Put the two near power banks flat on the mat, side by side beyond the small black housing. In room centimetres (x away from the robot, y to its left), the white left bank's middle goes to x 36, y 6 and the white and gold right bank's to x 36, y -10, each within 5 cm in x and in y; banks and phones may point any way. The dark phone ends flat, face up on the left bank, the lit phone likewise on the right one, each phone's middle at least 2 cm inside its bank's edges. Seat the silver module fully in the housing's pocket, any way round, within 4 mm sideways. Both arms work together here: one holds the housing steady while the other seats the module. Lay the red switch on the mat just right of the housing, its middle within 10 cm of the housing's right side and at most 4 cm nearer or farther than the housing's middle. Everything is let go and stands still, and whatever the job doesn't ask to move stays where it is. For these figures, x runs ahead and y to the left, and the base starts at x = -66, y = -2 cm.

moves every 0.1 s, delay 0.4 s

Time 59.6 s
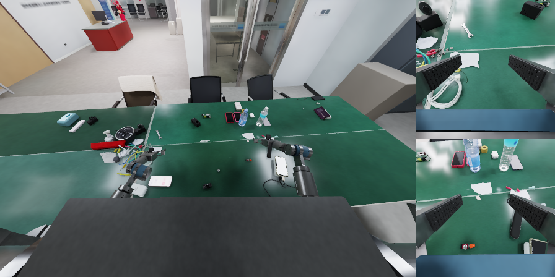C553 R601690392501569572600501497092e603640249 L398704376499568573600501501093e396643231 E500552

Re500501500 Le500501500
Re500501500 Le500501500
Re500501500 Le500501500
hold
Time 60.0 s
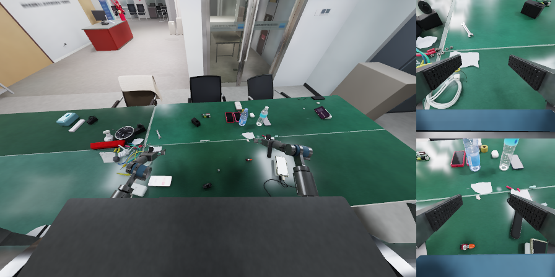C552 R603688396502569572600501497092e605638253 L401702380498568573600501501093e399641235 E500552

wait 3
R506502494 L496500492500496500500
R512503487500502500500 L493501484499491500500
R520507477500504500500 L489503470498484500500
R527510469499505500500 L484503460498479499500
R534513462499506499500 L481504451497476499500e544493472
R537514458499506499500 L482504448497474499500e538491475
R539514456499506500500 L479504446497473500500
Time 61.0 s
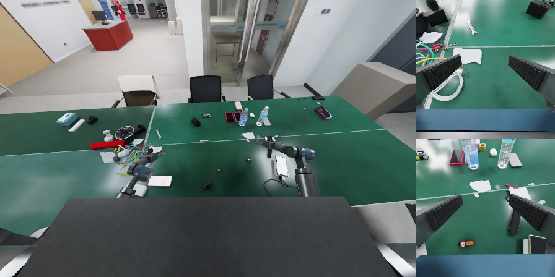C552 R607690390503569572600501495092e607638247 L398702374489568572599501515093e408640230 E500552

R538513456499506500500 L480504447498473499500
R539514455499507500500 L479503445498473499500e506496486
R538514456499507500500 L479503445498473499500e495500490
R534512461499505500500 L479503446498473499500
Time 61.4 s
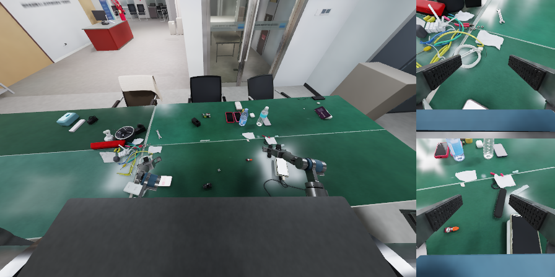C552 R623695374510570570599501485092e611638232 L389703352464571560586500551093e425638221 E500552

R529510466500505500500 L479503447498474498500
R520507477500504499500 L482502453499476498500e495502500
R514505484 L484502458499479498500e493503502
R507502492 L488502471499486499500
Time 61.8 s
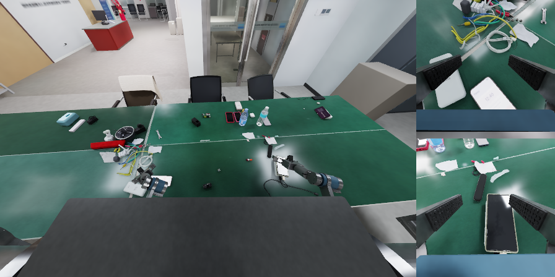C552 R639701356516571568597501476092e616635217 L380705329445574539557499582093e431636216 E500552

R502501498 L493501480499490499500
L497500490500495499500e490504502
L500501498e487505500
L499501500
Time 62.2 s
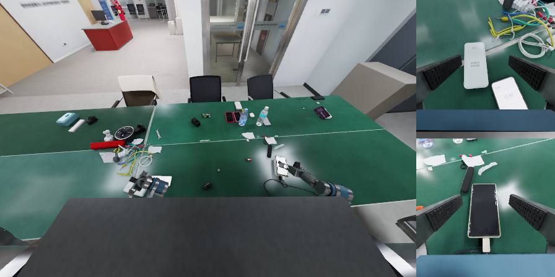C552 R645703348519571568596500473092e618633210 L373706311438576520529499596093e430636216 E500552

hold
hold
L495510499
L490520498
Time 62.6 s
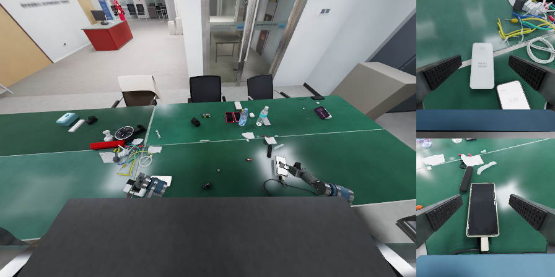C552 R645703349519571568596500473092e618633210 L372706309438577517525499597093e428636216 E500552

L489527498499500501500e469508502
L490531498e463509504
L493526500
L498520500
L499510500500500500460e485503503
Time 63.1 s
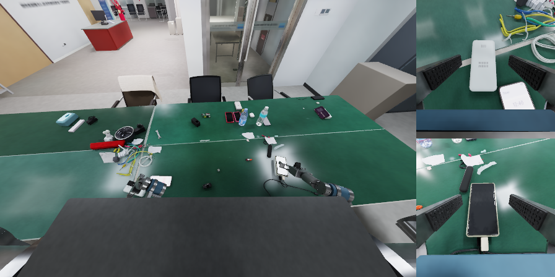C552 R645703349519571568596500473092e618633210 L369713308438577516524499597093e424637216 E500552

L499503500500500500460e486502502
L499500500500500500460
L500500500500500500460
L500501500500500500460
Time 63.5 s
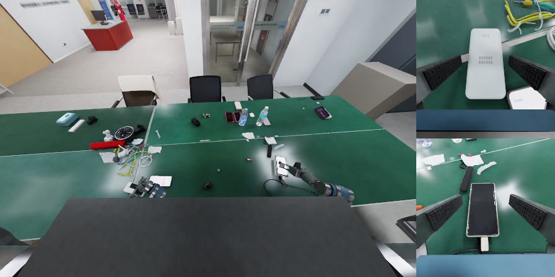C552 R645703349519571568596500473092e618633210 L368722307438577516524500597081e416639217 E500552

L500501500500500500460
hold
hold
hold
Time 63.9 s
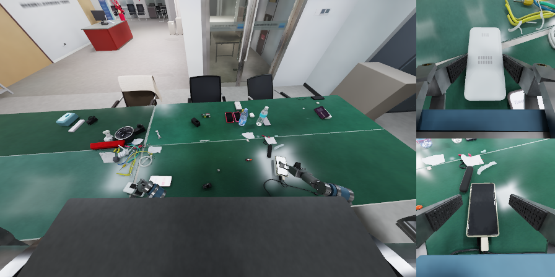C552 R645703349519571568596500473092e618633210 L368722308438577516525500597068e413639217 E500552

hold
R499507503 L500490500
R498513506 L501479500
R497521508 L513471507500504500490e489502500
R497527510500499501500 L525467515500508500490e486503503
R498522506 L537481521500513500490
R500515503 L549494528501516500490
R500509500500500500460 L551499528500517500490
